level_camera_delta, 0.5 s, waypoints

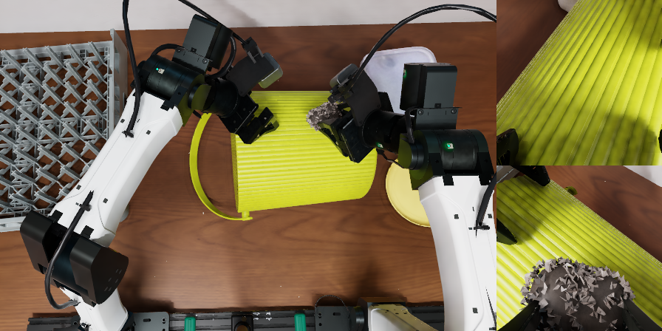R 142 596 285, -53 69 50, 71 5 70, 44. L 20 632 321, 62 76 18, 51 -22 -83, 91. Camera 885, 0 95 32, 100 0 0

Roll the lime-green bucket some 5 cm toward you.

R499506481497499501493 L498515444523499502500
